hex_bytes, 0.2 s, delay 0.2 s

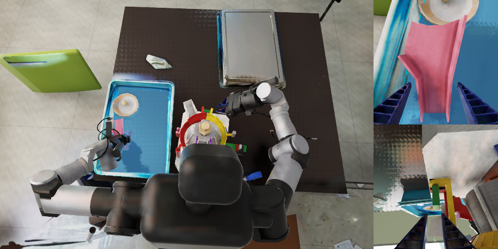R 145 1179 528, -66 75 8, -15 -4 -99, 23. L -359 1263 416, -7 80 59, 99 0 11, 73. Camera 1341, -1 94 35, 100 1 0

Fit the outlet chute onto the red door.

800800800800800800C387FF8067FE8017EA803B2C
